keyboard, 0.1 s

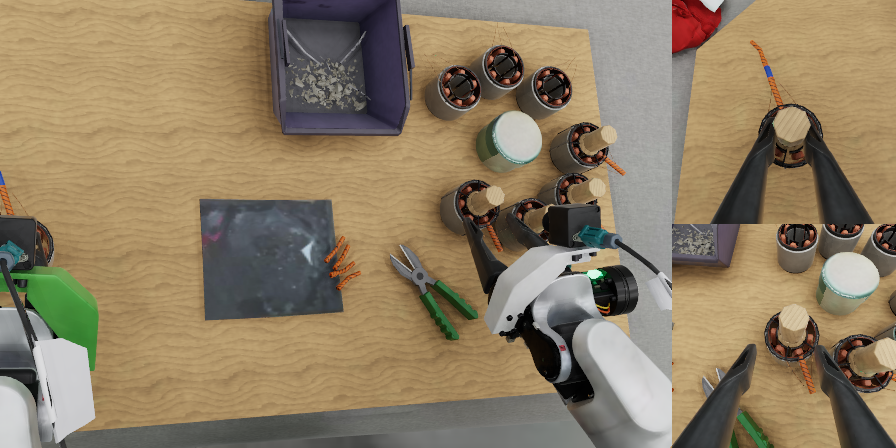R 360 630 157, -14 59 79, 98 0 17, 40. L -27 617 113, -1 62 79, 100 0 2, 19. Camera 712, 31 93 21, 95 -32 0

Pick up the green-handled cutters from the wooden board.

R> a1 f1 s5 i1 q3 L> d6 e3 x12
